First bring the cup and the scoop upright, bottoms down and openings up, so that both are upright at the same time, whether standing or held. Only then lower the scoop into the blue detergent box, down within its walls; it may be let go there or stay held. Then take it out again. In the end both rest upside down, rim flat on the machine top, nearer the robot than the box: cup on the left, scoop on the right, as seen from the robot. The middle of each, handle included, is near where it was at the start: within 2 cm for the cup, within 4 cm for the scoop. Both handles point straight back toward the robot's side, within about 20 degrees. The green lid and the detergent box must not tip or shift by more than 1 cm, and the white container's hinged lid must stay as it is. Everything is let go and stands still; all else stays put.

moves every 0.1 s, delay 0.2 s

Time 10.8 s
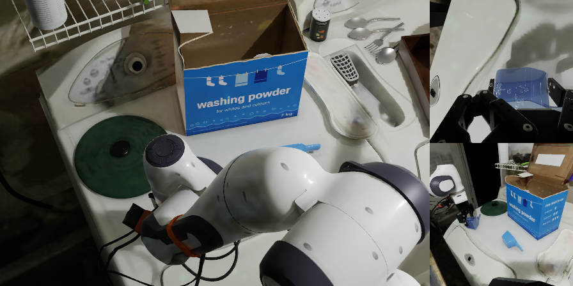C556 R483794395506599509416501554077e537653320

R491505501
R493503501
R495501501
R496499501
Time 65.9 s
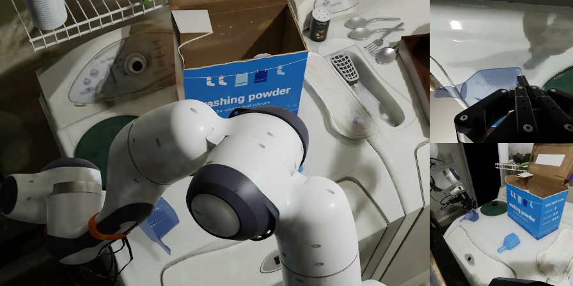C556 R457796404554578531448503585002e512670355

hold
R500499499500500500540
R500499499500500500540
R498496498500500500540
R495491498500500500540
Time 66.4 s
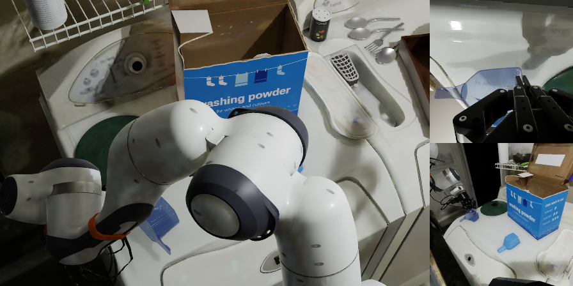C556 R457796404555578530448503585010e512670355

R491481496500500501540
R487474494500500501540
R488461491498500504540
R491450488495500507537
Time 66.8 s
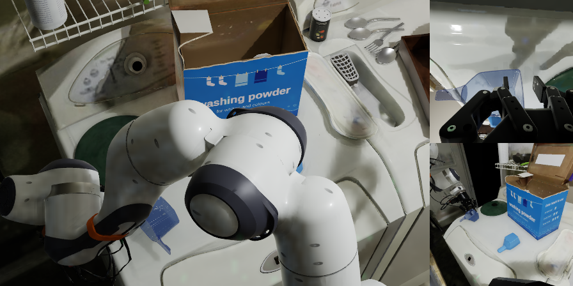C556 R455795404554578531448502585045e512670354

R499439489490499512529
R507432491486498517520
R517432496483497524511
R526436499482497528500
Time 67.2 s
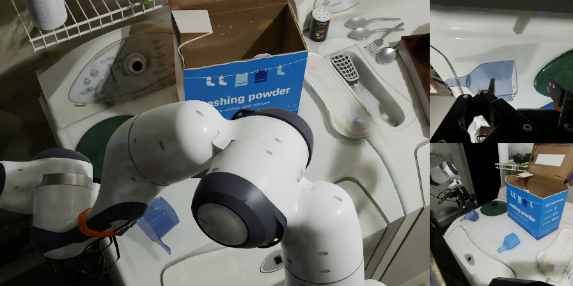C556 R451785402549583526449503586080e515666349

R533443500483497530500
R535449500484496530500
R534464499485496532500
R532476499485497533500
